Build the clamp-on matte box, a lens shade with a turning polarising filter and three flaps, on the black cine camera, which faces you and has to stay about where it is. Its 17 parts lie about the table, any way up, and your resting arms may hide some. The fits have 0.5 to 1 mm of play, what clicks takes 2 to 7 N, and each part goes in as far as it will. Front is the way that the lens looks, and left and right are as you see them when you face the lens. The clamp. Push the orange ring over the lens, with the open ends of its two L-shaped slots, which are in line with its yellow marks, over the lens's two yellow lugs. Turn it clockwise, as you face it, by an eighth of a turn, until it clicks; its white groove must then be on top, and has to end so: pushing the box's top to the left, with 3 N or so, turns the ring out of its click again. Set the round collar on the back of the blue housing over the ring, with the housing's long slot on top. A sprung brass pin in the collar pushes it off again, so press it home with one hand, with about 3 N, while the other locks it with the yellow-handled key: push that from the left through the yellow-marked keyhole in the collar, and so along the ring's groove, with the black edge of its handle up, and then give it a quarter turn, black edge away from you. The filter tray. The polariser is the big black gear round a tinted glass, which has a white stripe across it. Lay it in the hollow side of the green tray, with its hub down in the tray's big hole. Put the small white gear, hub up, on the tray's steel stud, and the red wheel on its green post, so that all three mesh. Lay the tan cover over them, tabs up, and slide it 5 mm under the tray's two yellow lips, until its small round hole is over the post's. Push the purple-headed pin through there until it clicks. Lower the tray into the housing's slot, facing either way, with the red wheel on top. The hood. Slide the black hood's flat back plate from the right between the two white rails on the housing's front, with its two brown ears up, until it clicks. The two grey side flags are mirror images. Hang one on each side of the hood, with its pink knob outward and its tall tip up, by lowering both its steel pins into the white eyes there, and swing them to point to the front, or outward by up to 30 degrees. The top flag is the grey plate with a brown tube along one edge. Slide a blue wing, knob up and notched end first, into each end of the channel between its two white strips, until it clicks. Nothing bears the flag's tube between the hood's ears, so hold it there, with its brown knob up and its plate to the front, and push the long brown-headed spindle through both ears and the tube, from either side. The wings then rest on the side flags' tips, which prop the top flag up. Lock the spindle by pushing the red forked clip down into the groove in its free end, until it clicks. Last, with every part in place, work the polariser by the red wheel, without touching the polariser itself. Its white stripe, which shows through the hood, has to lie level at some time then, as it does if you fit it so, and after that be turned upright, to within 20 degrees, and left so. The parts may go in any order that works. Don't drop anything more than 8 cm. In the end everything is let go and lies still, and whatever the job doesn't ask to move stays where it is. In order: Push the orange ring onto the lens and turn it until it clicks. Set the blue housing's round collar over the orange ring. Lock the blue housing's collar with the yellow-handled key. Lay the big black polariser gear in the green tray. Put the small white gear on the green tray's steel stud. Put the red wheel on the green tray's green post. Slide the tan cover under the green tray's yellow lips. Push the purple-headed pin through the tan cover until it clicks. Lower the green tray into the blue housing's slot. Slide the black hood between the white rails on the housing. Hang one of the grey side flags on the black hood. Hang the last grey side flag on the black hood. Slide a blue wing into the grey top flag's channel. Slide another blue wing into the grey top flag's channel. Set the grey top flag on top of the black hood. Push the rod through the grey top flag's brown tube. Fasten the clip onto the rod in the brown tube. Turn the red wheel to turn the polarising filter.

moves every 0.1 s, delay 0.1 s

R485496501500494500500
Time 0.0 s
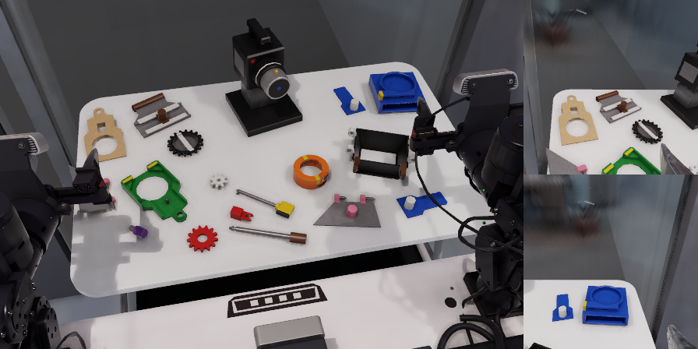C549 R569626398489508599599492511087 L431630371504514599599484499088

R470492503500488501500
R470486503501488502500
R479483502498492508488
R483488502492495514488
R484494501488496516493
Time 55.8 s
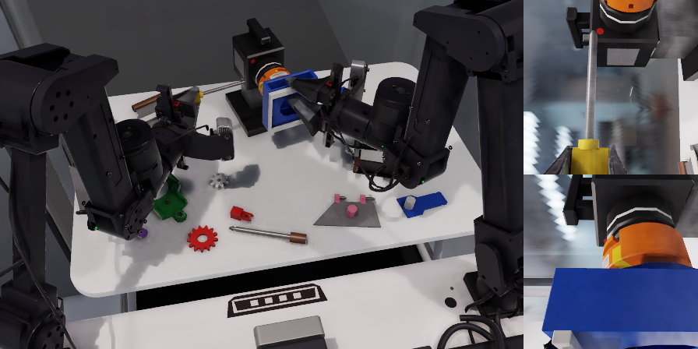C549 R509637417419499558501600503027 L471639414531499595502600500026

hold
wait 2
R498499503500502501490
R496499505500503502490
R497499506500503502490
R499498505
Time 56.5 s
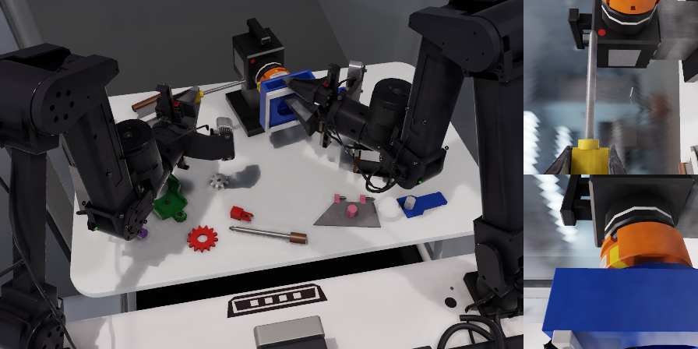C549 R507638418420499559501600503027 L471639414531499595503600500026

R500498504
R500498503
R500499504
R500499504
R499500504
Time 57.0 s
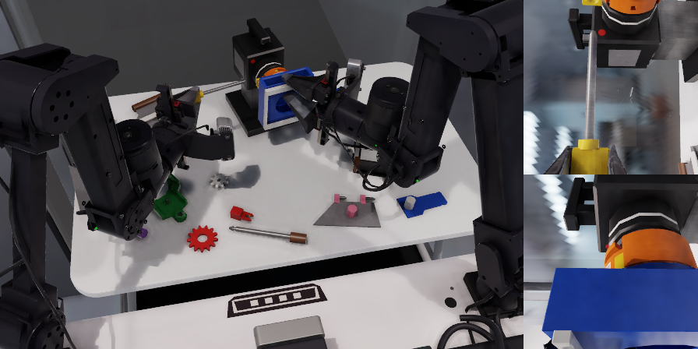C549 R507637419420498560500600504027 L471639414531499595503600500026

R500501504
R501502504
R500502504
R499501504
R499500504
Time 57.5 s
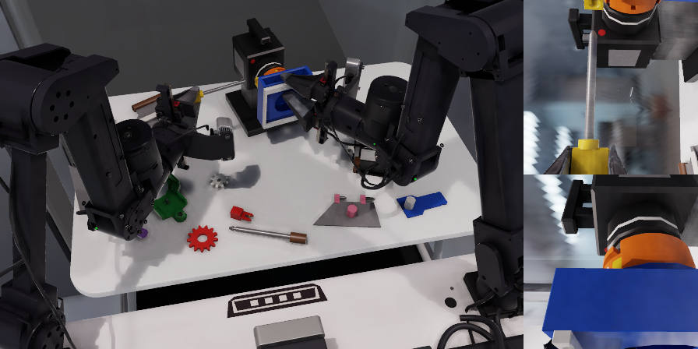C549 R507637420420498560500600503027 L471639414531499595503600500026

R499500505
R499500506
R499499507
R500500500500500500490
hold
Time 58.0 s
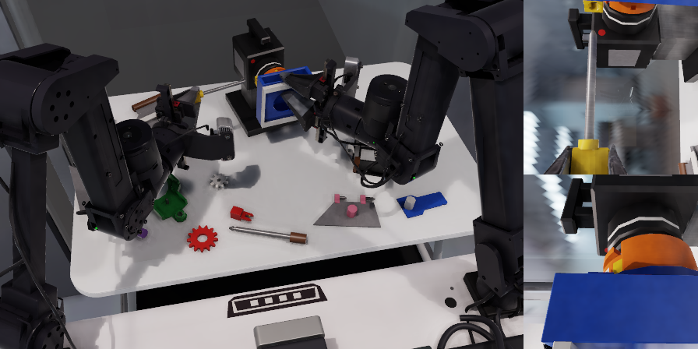C549 R506637420419498559500600503027 L471639414531499595503600500026

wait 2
R502500499
R504500496
R504499496
R504499495
R504499494499501500490
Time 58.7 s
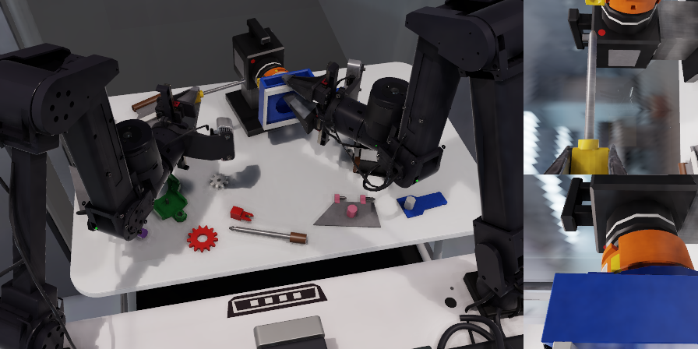C549 R507638419420498560500600503027 L471639414531499595503600500026

R503497495
R502495498
R500496500
R500496500
R500497500
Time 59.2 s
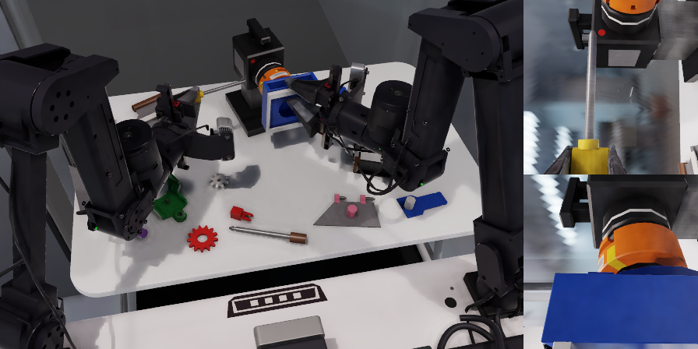C549 R508638417420499560501600502027 L471639414531499595503600500026

R500497500
R500497500
R500498500
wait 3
R499500500500495499490
R499500500500491498490
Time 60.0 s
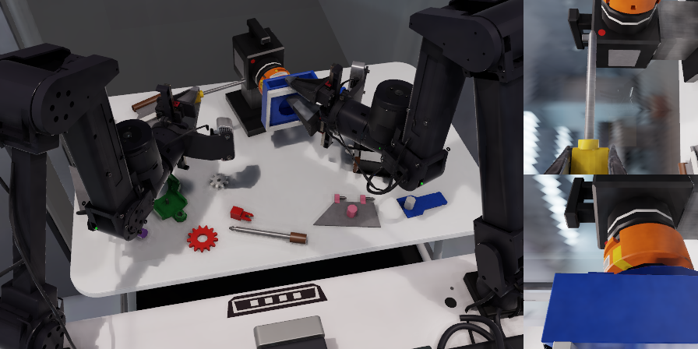C549 R508637417420498560500600503027 L471639414531499595503600500026

R498502502500492498490
R497504503500496498490
R498503502
R499505500
R500505500
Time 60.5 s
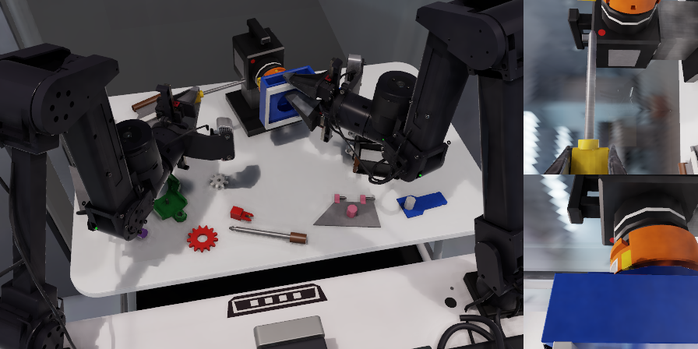C549 R508636418416498554500600504027 L471639414531499595503600500026

R500504500
R500504500
R500504500
R500503500
R500502500
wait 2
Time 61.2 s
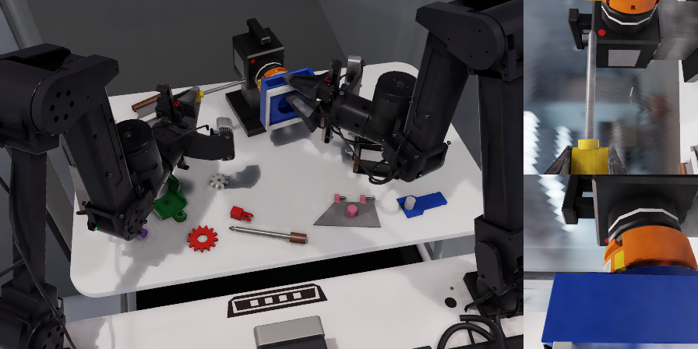C549 R508637418416499554501600503027 L471639414531499595503600500026

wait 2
R499500500
R499500501500501501490
R499500502
R499499502
R499498503
R499498503
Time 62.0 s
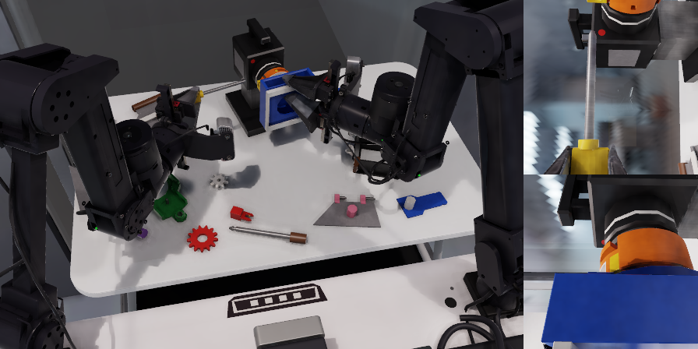C549 R507638419416500554501600503027 L471639414531499595503600500026

R499498502
R499499502
R500499503
R501500504
R499501503
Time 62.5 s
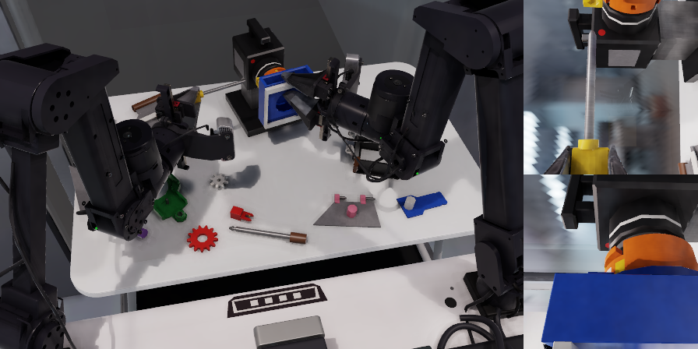C549 R507637420416499554501600504027 L471639414531499595503600500026

R498501502
R498500503
R498500504
R498500504
R499500504
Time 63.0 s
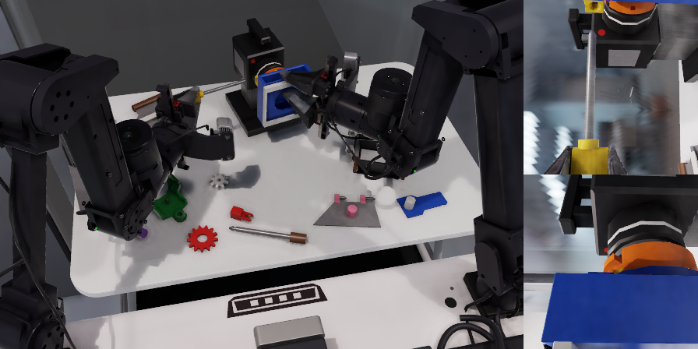C549 R506637421416499554501600504027 L471639414531499595503600500026

R499500505
R498499505
R499499503
R499500502
R500500503
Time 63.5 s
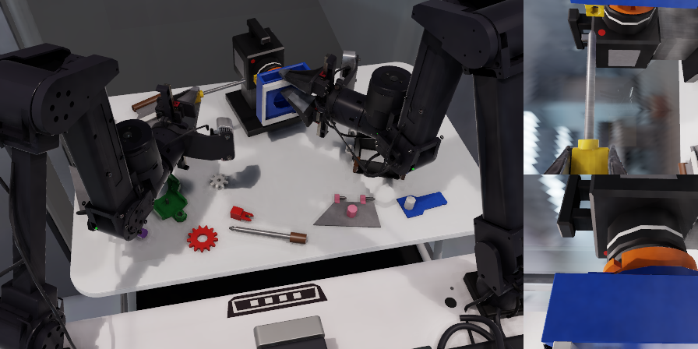C549 R506637422416499554501600504027 L471639414531499595503600500026

R500500503
R500499503
R500500500500500500490
hold
hold
hold
R500500501
R499500501
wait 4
L503499499501501502490
L505499497501501503490
L506499499501501503490
L506499501
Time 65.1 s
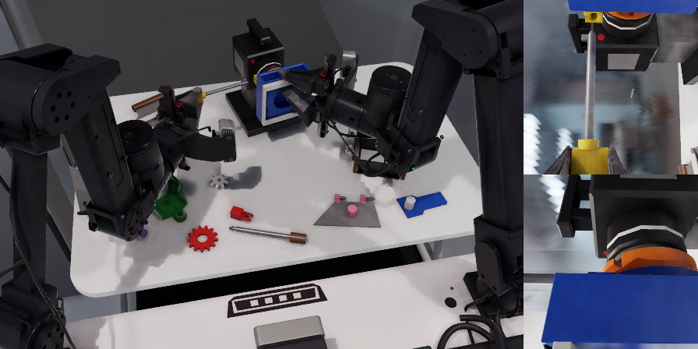C549 R506637422416499554501600504027 L473639414532499595501600500025

L503499502
hold
hold
hold
L500501501501499502490
L501501501502499503490
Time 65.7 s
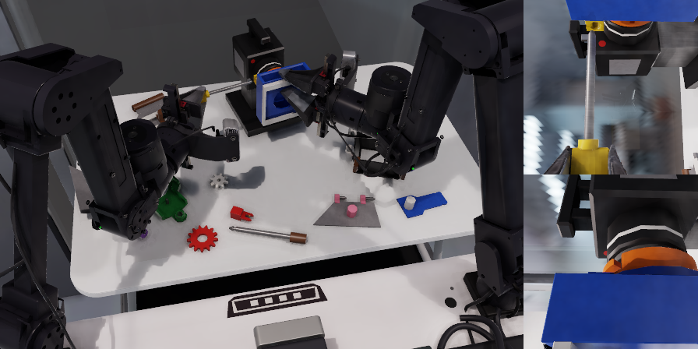C549 R506637422416499554501600504027 L474638414532499595500600501025

L502500501502499502490
L502499501
L502498501
L502499501
L503499501
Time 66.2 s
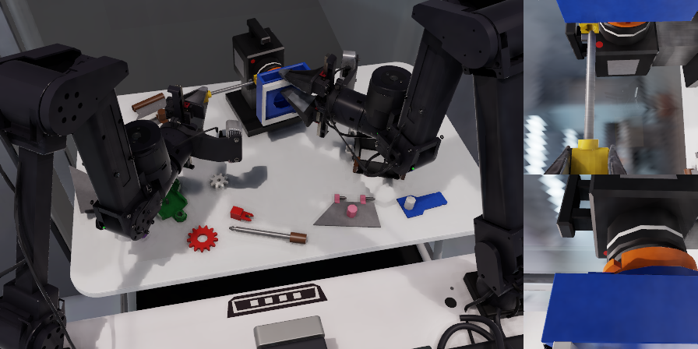C549 R506637422416499554501600504027 L475639415532498595498600502025

L503500501
L503500501
L502501501
L502501501
L502501502
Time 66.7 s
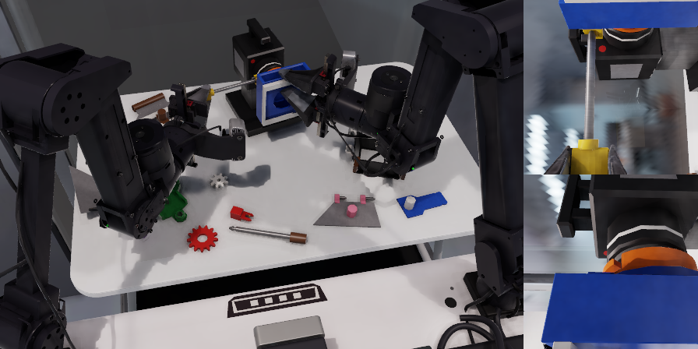C549 R506637422416499554501600504027 L476638415532498595498600503025

L503501502
L503500501
L503500501
L503500500
L505500501
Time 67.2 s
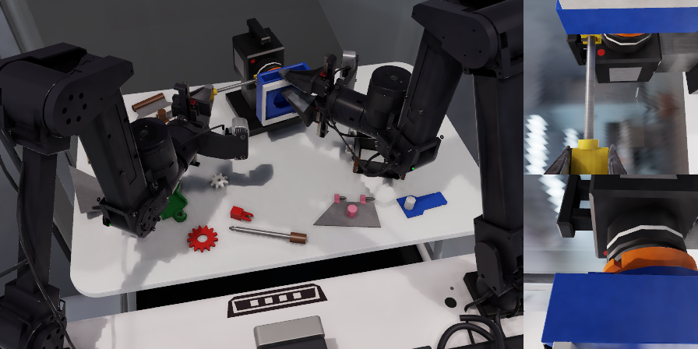C549 R506637422416499554501600504027 L477638416531498595498600503025

L507500501500502500490
L508500502
L508500502
L507500501
L508500501
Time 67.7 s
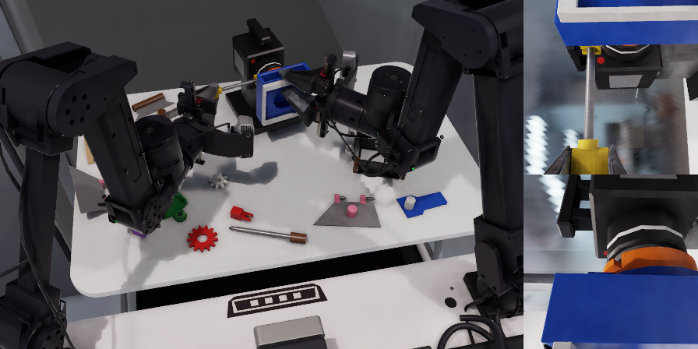C549 R506637422416499554501600504027 L479639417532498595498600503025

L509500502
L508500502
L507500502
L508500502
L507500501
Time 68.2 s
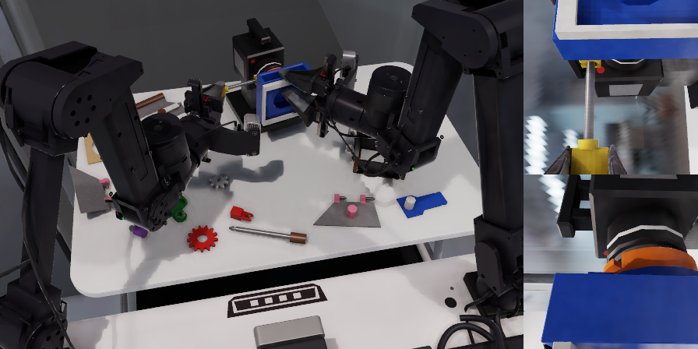C549 R506637422416499554501600504027 L482639418532498595498600503025

L507500501
L509500502
L508500502
L508500501
L508500502
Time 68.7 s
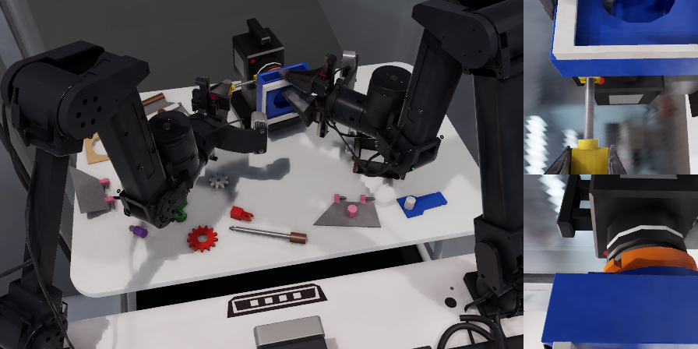C549 R506637422416499554501600504027 L484639419532498595498600503025

L507500501
L508500501
L509500502
L508500501
L508500501
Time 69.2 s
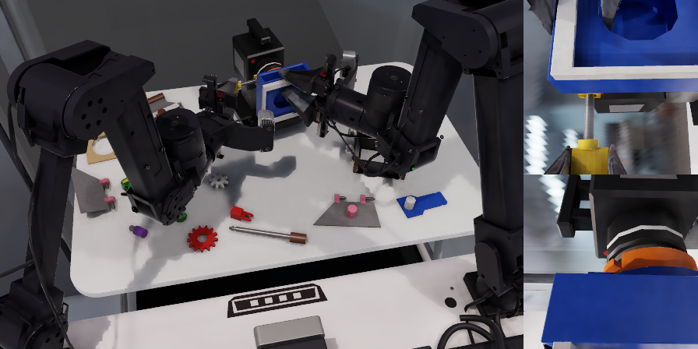C549 R506637422416499554501600504027 L487639420532498595498600502025

L509500502
L508500501
L508500501
L509500502
L508500501
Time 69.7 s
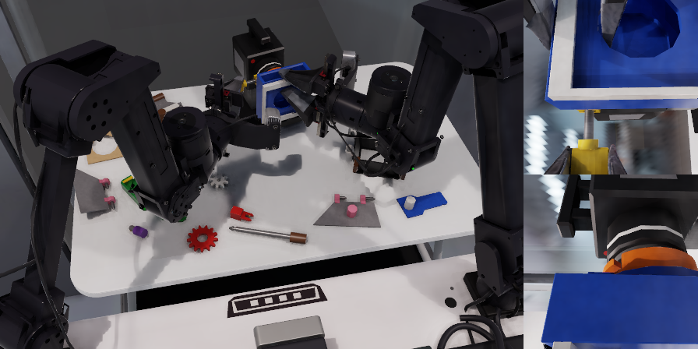C549 R506637422416499554501600504027 L490639421532498595498600503025

L508500501
L509499502
L508500501
L506500501
L506499501
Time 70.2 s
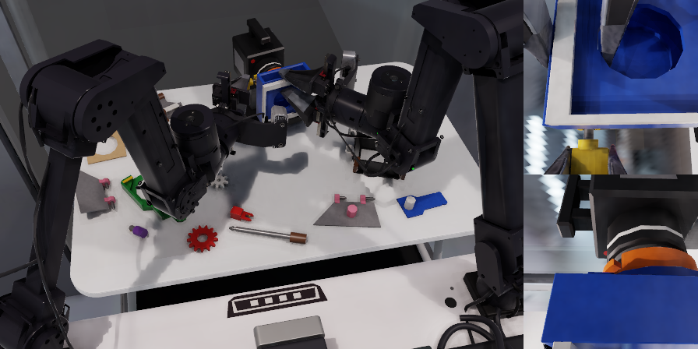C549 R506637422416499554501600504027 L492639422532498595498600502025

L506499501
L506500501
L505500500
L503500500
L503499500
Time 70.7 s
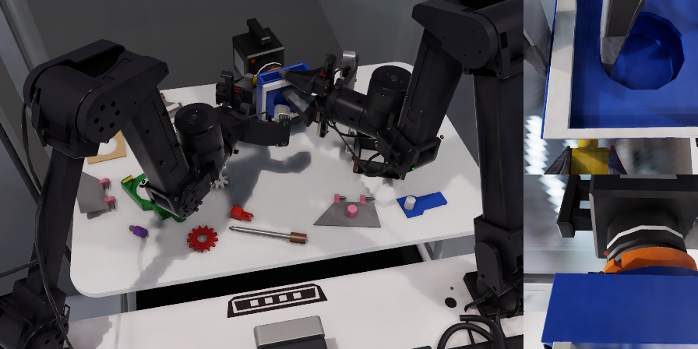C549 R506637422416499554501600504027 L493639423532498595498600502025

L503499499
L503500499
L503499500
L503499500
L503500499
L503499499
L503499499
L503500499
L502500499
L501499500
L500500500500500500490
L501500501493500497490
L501500501486500493490
L501501500481500491490
L501501500480500491490
L501501500479500490490
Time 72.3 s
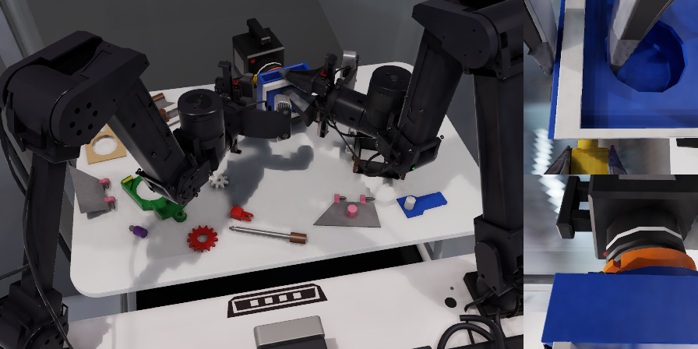C549 R506637422416499554501600503027 L493639423531512594505599486025

L501501500479500490490
L501501500480500490490
L501501500480500490490
L501500500480501490490
L501500500480501490490
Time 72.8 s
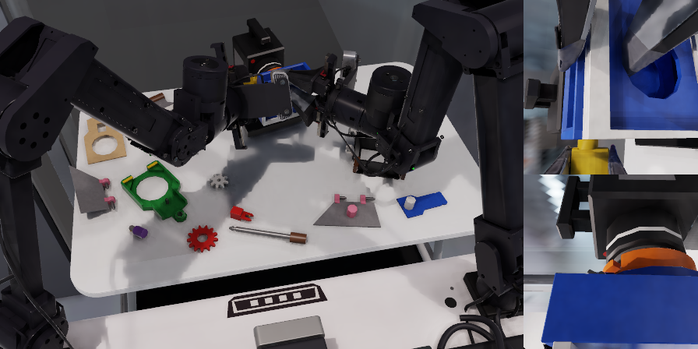C549 R506637422416499554501600503027 L493639423533537587518588456026

L501500499480500490490
L501500499480500489490
L501500499480500489490
L501499499480500489490
L501499499480500489490
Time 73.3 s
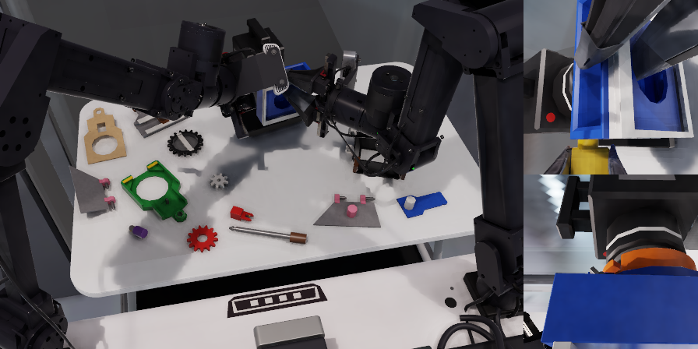C549 R506637422416499554501600503027 L493639423539557572529567432026

L501499499480499489490
L501499500480499490490
L500499500481499490490
L500498500481499490490
L500498500481499489490
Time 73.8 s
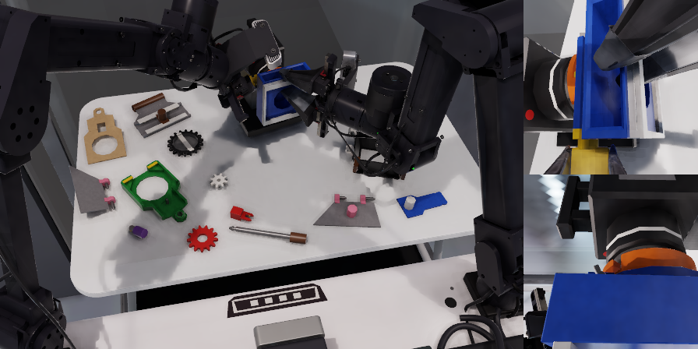C549 R506637422416499554501600503027 L494639423548571552537537415026

L500498499481499490490
L500498500481499490490
L500498500488499493490
L500498500495499496490
L500498501
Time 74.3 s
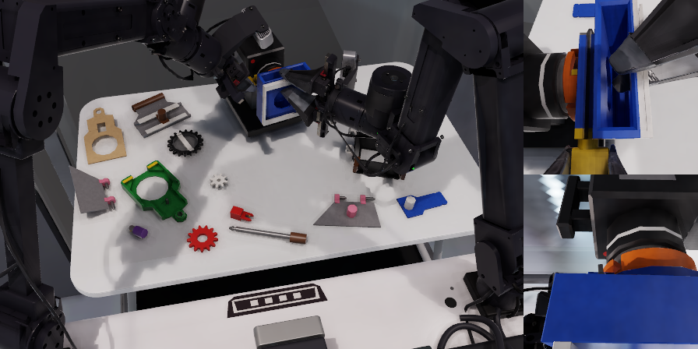C549 R506637422416499554501600503027 L494640422556575534541510409026

L500497501
L500497501
L500498501
L500498501
L500498501
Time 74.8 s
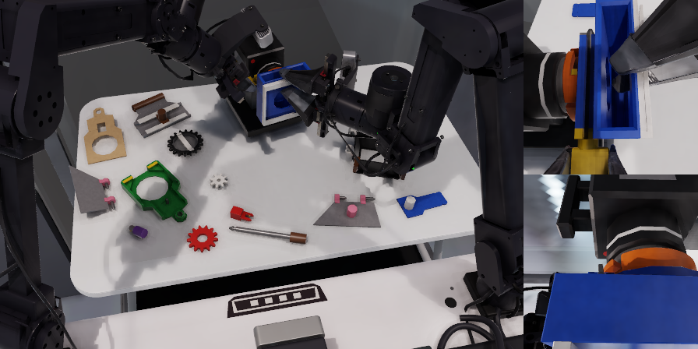C549 R506638422416499554501600503027 L494640422557575534541509409026

L500498501
L500498501
L501498501
L501498501
L500498501
L500498501
hold
L500498501
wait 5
R500500501500501500514 L501499501501500500514
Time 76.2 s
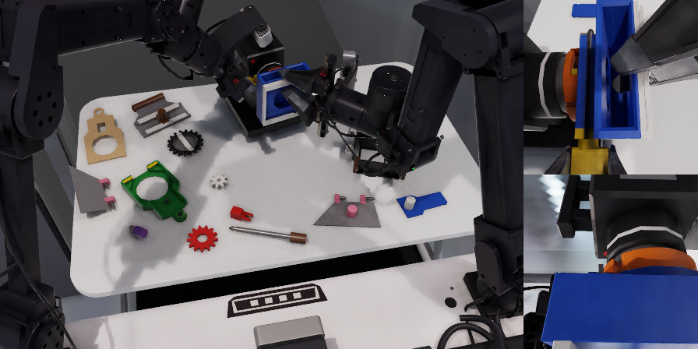C549 R506637422416499553501600504027 L494639422557575533542508410025

R500500501500501500510 L501499501501500500514
R500500501500500500506 L498501500500500501509
L495508496497499503500
R500502498 L495508496497499503500
R500502498 L496507497498499503500
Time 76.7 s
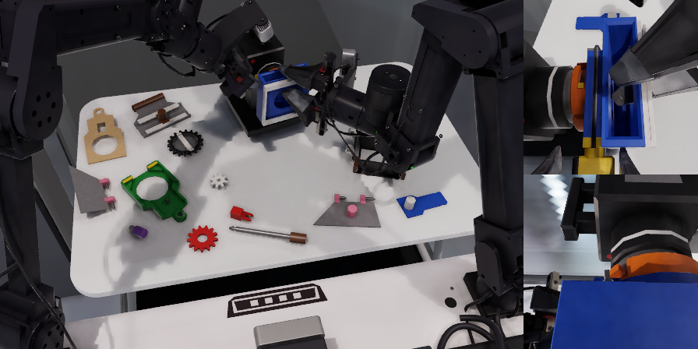C549 R506637423416498554501600504036 L495637423559572535542509410038

L497506498499500503500
R510501493501501498500 L490496495499502503500
R519501487503502495500 L484487491500505504500
R517496488508500490500 L481488492501511507500
R511494490512497486500 L482494494503515509500
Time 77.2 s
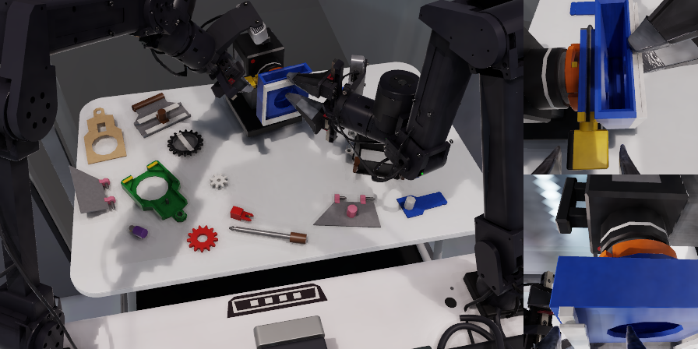C549 R510638419417502555506600505036 L491636421556576532538510408038

R507498490512495483500 L483506493501518511540
R506501489511494482500 L484513494500519511540
R506501489512493482500 L484515495501519511529
R506501488512493483500 L484514496501519511510
R505501487512492483500 L485515497501519511500
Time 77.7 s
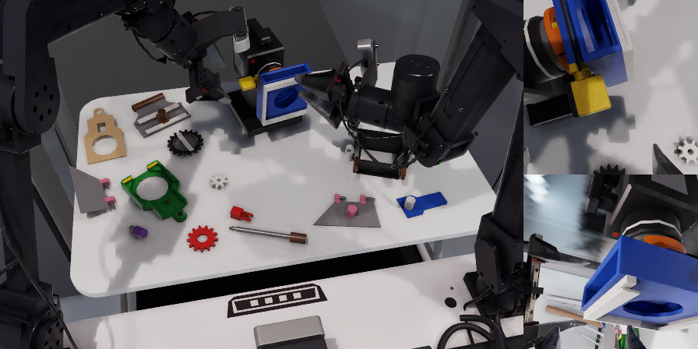C549 R514635415414512549528592527036 L482637420551584520511517402079

R505500487512491484500 L484516497501519512500
R505500487512490484500 L484517497501519512500
R505499487512490485500 L484517497501519512500
R505499487512489486500 L483517497501519512500
R505499487512489487500 L484517497501519512500
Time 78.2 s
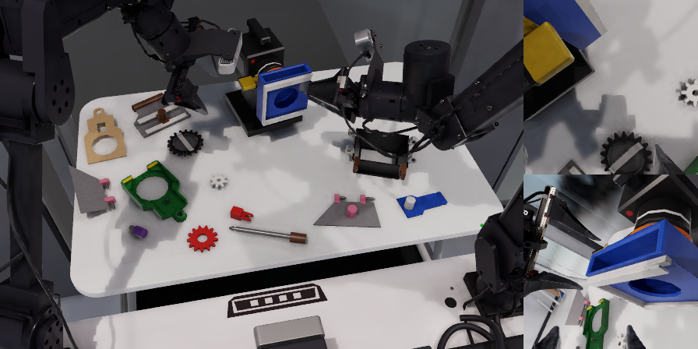C549 R516634409412523541543576549036 L476643419539591509479519404080

R505498486513488488500 L484517498501519512500
R505497485514487488500 L484518498501518512500
R505496485514486489500 L484518497500518512500
R504496484514485490500 L485517498500518512500
R504496484514485492500 L486518498500519512500
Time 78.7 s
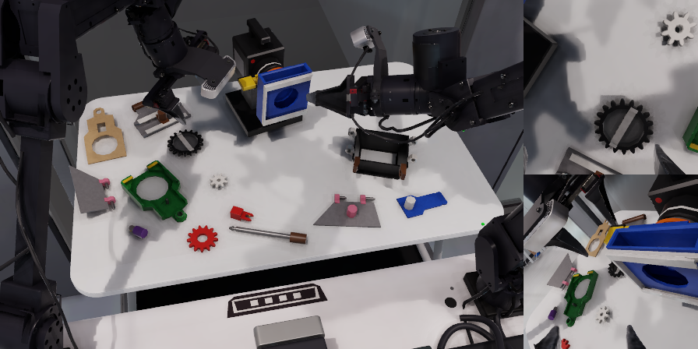C549 R519632403410532530543554572036 L469650419524597503450515415080

R504496483514485493500 L486518497501519512500
R505494483514485494500 L488519497501519511500
R505494483514484495500 L489520498500519511500
R505494482515484496500 L491522499500519512500
R504494482515485497500 L493521498500518512500
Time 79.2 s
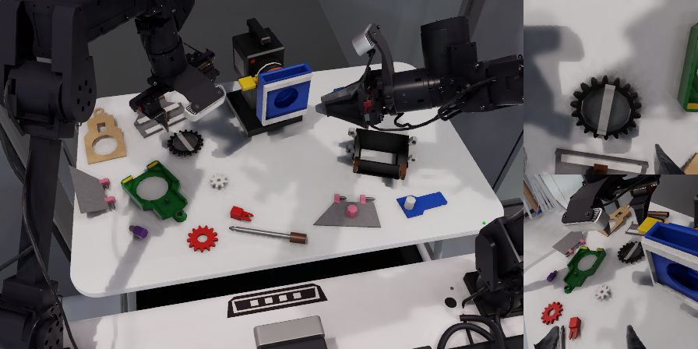C549 R521629397408536517529530591036 L464657419508600501426506433080

R502495487509490499500 L496514498500512508500
R502495488508490500500 L497508498500506504500
R503494488509490501500 L497504498
R502493487509490501500 L498503498
R501495491505493501500 L498501498
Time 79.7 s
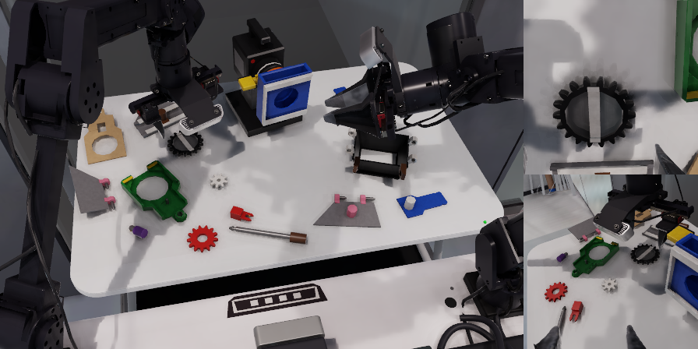C549 R523628391407536508514513598036 L463661419500600501418501443080

R501495492504494502500 L498501498
R502495491505494502500 L498501498
R502494490506493502500 L499501498
R502494490506493502500 L499501498
R501495491505494502500
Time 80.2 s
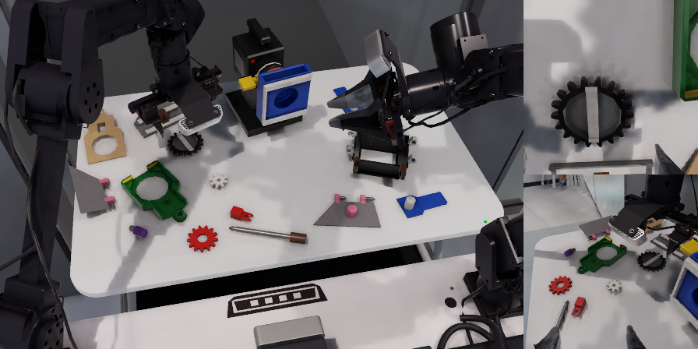C549 R524627389406534504505502600036 L462661419499600501417500444080

R500496494502496502500
R500496496
R500496497
R499497497
R499497497
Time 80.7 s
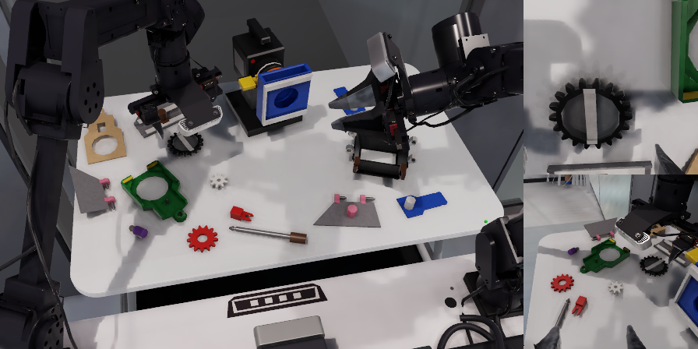C549 R524626387406533502501497600036 L462662419499600501417500444080

R499498498
R500498499
hold
hold
hold
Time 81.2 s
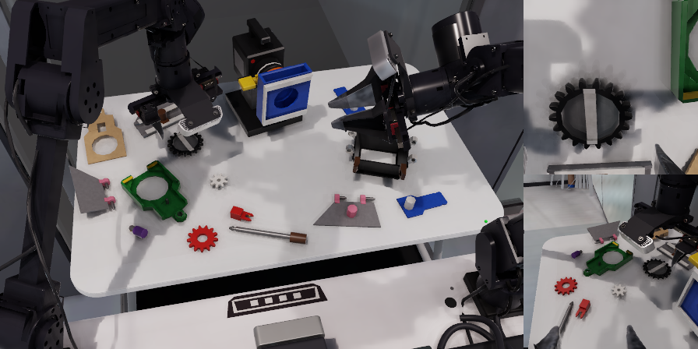C549 R524625387405532501500499600036 L462662419499600501417500444080

hold
L501509501
L501516501
L502518502
L502515502500501500500
L502513502
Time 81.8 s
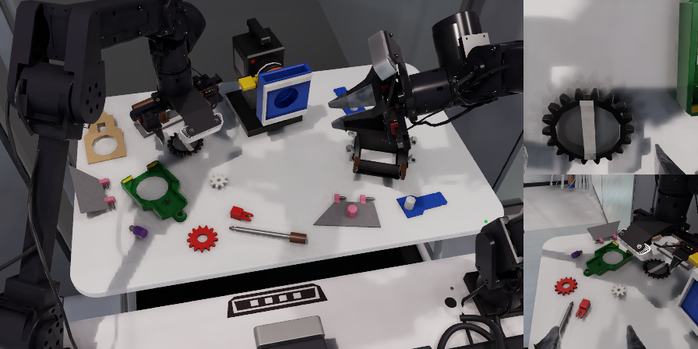C549 R524625387405532501500499600036 L462666419499600500417499444080

L501512502
L501511501
L501510501
L501507502
L501508502
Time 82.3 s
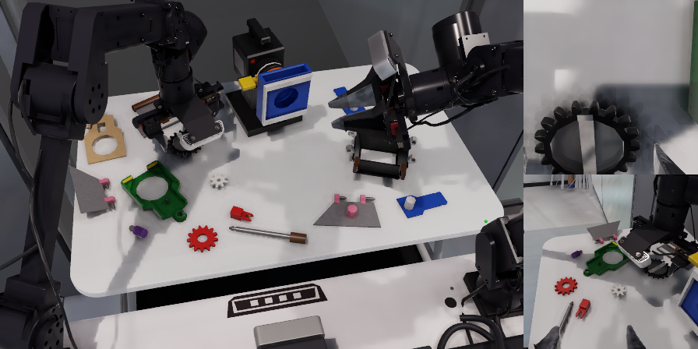C549 R524625387405532501500499600036 L463670419499600500417499444080

L501509501
L501508501
L500506501500500500475
L500503501500500500475
L500503501500500500487
